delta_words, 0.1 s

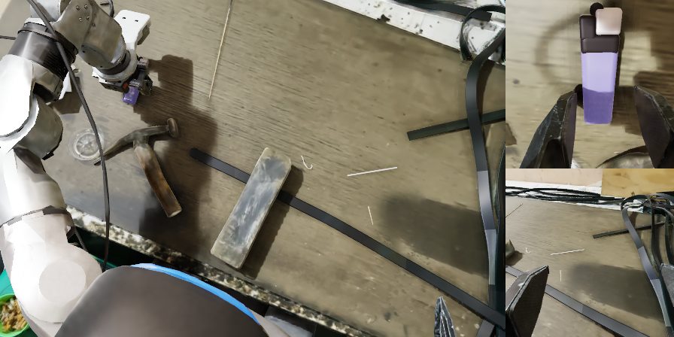R 268 525 -55, -1 24 97, 100 6 0, 82. L -197 663 275, 2 100 1, 97 -2 -25, 39. Camera 675, 0 98 21, 100 0 0

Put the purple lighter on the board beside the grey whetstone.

R right 0 L close 4
